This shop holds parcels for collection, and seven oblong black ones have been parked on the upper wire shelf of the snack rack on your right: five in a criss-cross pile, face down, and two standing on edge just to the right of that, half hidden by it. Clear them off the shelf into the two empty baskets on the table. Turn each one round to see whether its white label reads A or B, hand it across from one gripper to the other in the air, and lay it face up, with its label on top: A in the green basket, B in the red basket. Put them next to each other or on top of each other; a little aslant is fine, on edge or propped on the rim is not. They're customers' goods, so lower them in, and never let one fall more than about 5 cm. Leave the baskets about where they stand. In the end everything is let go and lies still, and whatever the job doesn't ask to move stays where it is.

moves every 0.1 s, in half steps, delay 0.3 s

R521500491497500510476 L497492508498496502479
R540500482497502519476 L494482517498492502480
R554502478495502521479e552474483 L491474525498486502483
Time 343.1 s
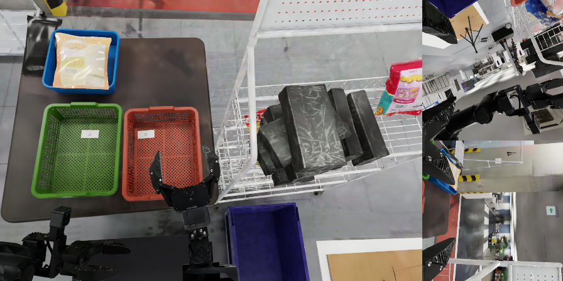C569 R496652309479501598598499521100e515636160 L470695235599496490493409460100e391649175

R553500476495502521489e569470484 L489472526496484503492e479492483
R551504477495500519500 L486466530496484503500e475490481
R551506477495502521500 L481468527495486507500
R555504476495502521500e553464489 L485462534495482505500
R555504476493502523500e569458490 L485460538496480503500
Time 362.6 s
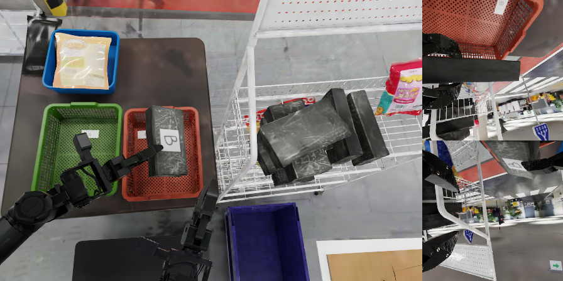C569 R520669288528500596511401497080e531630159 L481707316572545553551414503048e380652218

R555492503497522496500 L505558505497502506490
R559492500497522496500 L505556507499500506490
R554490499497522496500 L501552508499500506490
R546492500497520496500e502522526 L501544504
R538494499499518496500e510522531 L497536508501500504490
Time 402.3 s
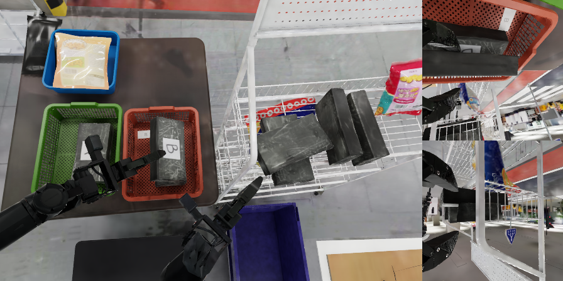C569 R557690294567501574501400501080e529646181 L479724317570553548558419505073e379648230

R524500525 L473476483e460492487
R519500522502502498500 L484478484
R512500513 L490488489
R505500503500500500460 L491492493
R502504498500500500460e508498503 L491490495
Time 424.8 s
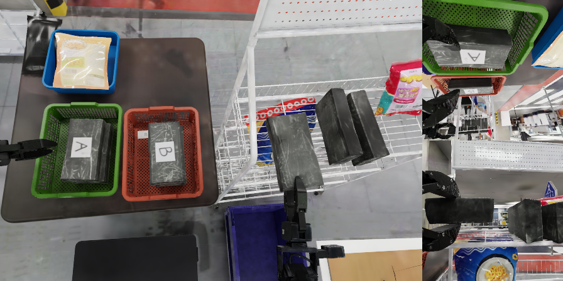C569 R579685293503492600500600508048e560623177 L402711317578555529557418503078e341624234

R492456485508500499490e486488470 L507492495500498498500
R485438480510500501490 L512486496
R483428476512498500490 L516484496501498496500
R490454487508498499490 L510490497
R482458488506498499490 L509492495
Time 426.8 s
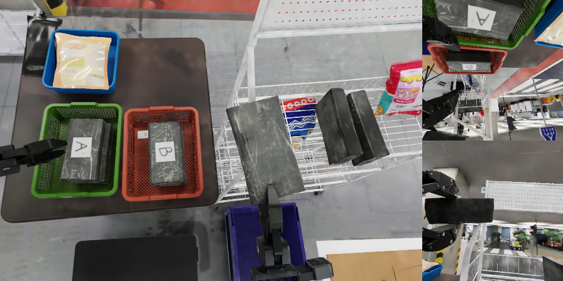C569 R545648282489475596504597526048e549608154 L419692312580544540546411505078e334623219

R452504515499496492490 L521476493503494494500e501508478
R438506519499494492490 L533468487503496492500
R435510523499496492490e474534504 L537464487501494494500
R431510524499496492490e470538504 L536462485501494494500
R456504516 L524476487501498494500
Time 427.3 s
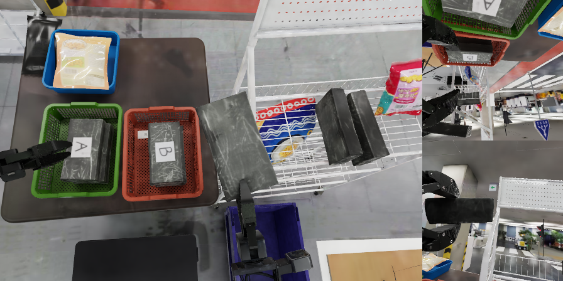C569 R531650285483477596509597524048e546612154 L426685309581540543541409506078e333624214

R462504515501496496490 L519482491501498496500
R454510518499496490490 L522476495501496496500
R448512521499496490490 L529470488501496494500
R449512523501498492490 L529472488501496494500
R449514525501498490490 L527474488501496494500
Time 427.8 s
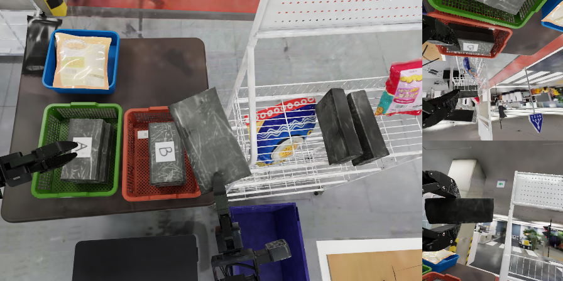C569 R518654289478481596515596523048e542619155 L433677307581535547537407506078e333624210

R451516523499496490490 L527474490501496496500
R451514523499496490490 L525476492501496496500
R451516523500496488490 L525476492503498494500
R449516523500496488490 L523478493503498495500
R451516525501496490490 L523478493501496496500
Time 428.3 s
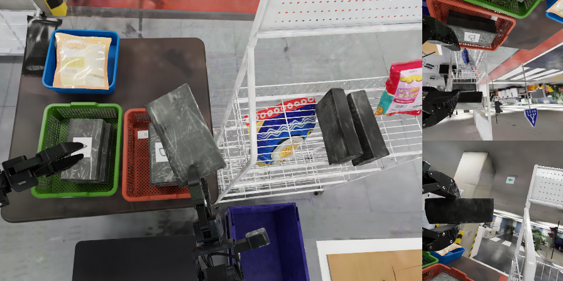C569 R505659294473486595525595521048e538626158 L439671304580531551533406506078e333625207

R451516525501496490490 L523478491501496496500
R451518525500496488490 L521480491501498496500
R470506516501498494490e505516522 L512488496
R474504516501500494490e509514523 L510490499502498498500
R470510516499498492490 L510490499e509512489
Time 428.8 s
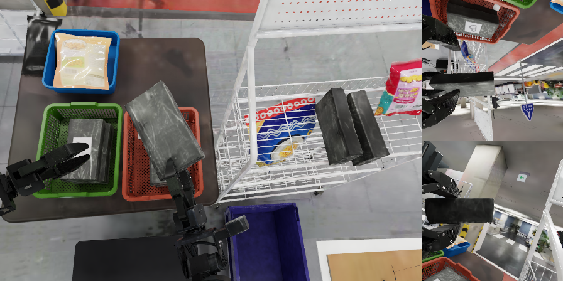C569 R492664299468490594535591521048e534633163 L445665303580527553529404506078e335627205

R466510515499496494490 L513488494
R481502511 L506492499
R485502510501498496490 L504494501502498498500
R483504510 L504494501
R483502510502498498490 L506494497
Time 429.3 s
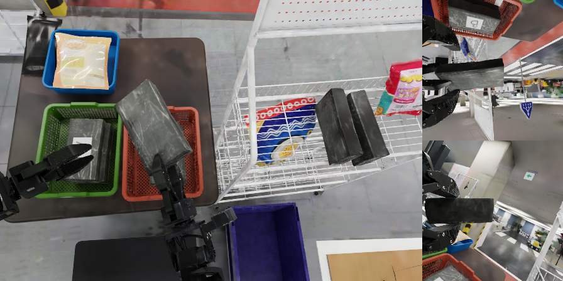C569 R485667302466493594540589521048e534636168 L447663302580526554528404505078e336629204

R485502508501498496490e508508515 L506496499
R487502508e510506517 L504496499
R485502508 L504494499502498498500
R485502508499498496490 L506496499
R491500507 L506498497
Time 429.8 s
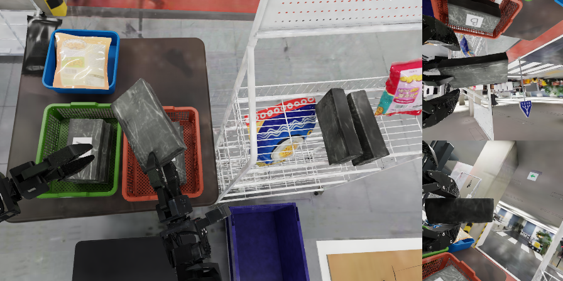C569 R482669304465495593543587522048e534638170 L448661301580525555527404505078e337629203

R495494505518502457490
R499492504535504416490
R501496504539506406490
R501498504539506404490
R503498504537506406490
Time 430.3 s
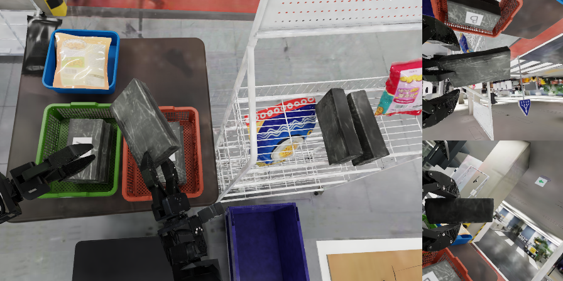C569 R479669305464496593563572528048e534639172 L449660301579524556526404504078e337630203

R505496505539506406490
R507494505539506404490
R505496505539506404490
R505490503539506406490
R503492504537506406490
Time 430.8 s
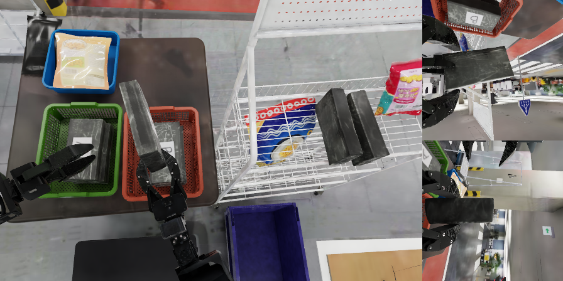C569 R479670305464496593592483535048e535640173 L449660301579524556526404504078e337630203

R503490504539506404490
R500490502539504406490
R498490500521502449490
R498492500505500489490
R498494498
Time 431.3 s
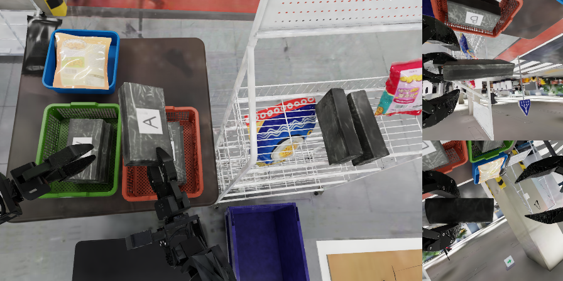C569 R480670305464495593538408510048e537638173 L449661301579524556526404504078e337630203

R498496498
R498496500
R498496502
R498496502
R498496502
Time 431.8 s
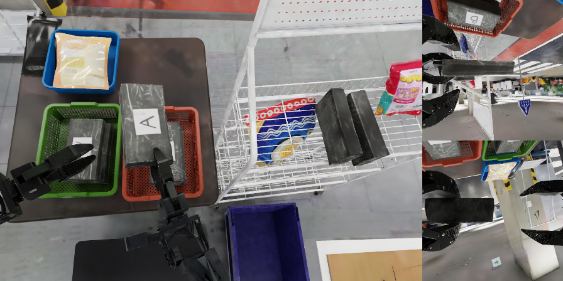C569 R479669305464495593525403505048e538638172 L449661301579524556526404504078e338630203

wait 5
L516506512
L529512522500498498500
L538512529
L539514531
L539510531500498500500
L539510531
L538508527
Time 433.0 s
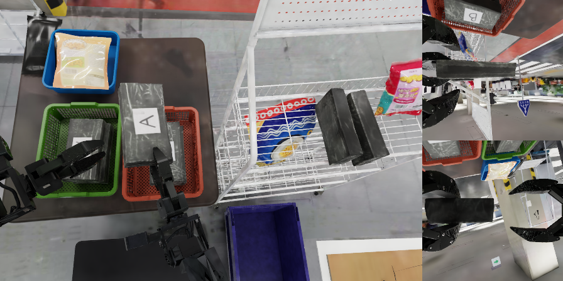C569 R479669305464495593525403505048e538638172 L455663305579524556525403505078e343636205

L532508526
L525506521
L512504513
L509504509
L512504511
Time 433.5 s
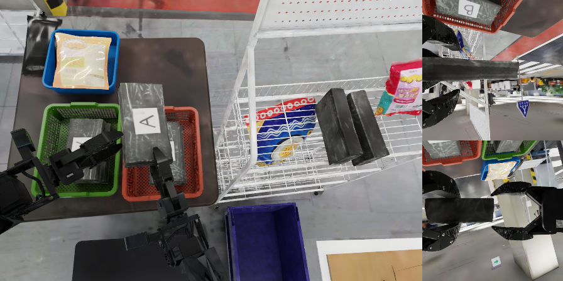C569 R479669305464495593525403505048e538638172 L464666312579524557525403506078e352642211

L514504510
L512504511
L510504511
L510504511
L509502509
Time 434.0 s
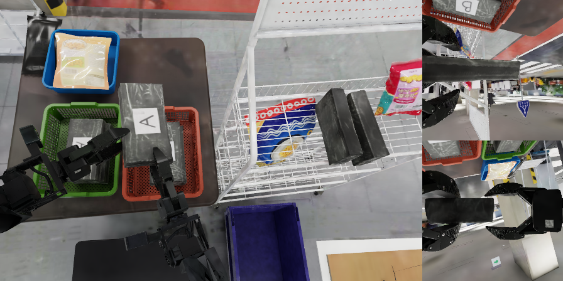C569 R479669305464495593525403505048e538638172 L467667314579524557525403505078e355644213

L505502503500500498460
L500500502500500498460
L500502502500500500460
L500502502500500500460
L500500500500500500460
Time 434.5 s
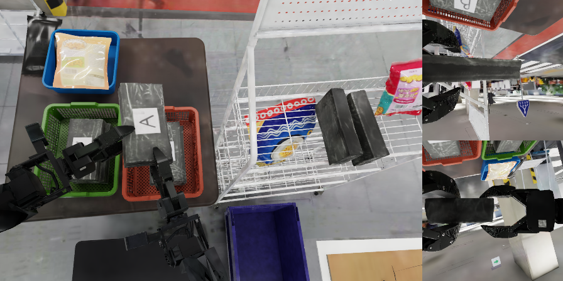C569 R479669305464495593525403505048e538638172 L469667315579523557525403505072e357644215

L500500500500500500460
L500500500500500500460
hold
R500500498500500500533
R500500498500500502533
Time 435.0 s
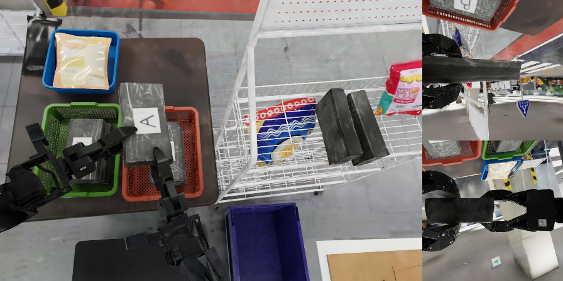C569 R479669305464495593525403505048e538638173 L469667315579523557524403505048e357645215

R522510495498502502530
R544522494496504501516
R555526490494504499506
R557522488492504501500
R559516486492504503500 L488504502500500502490
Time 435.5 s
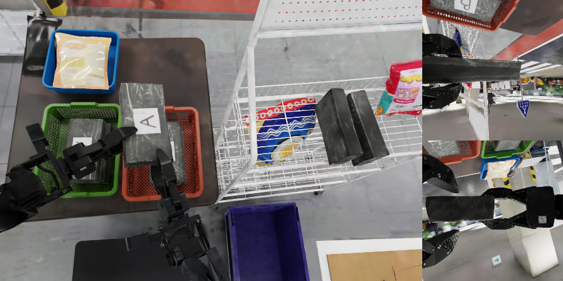C569 R481669305464494593526404504076e539637172 L469667315579523557525403506048e357644215

R559514486492504503500 L478510503501500504490
R566510483491504505481 L468514504501502506490
R574504482489504508481 L464518505499502506490
R576502481489504508485 L459518508499500506490
R547502487494504503493 L475508506
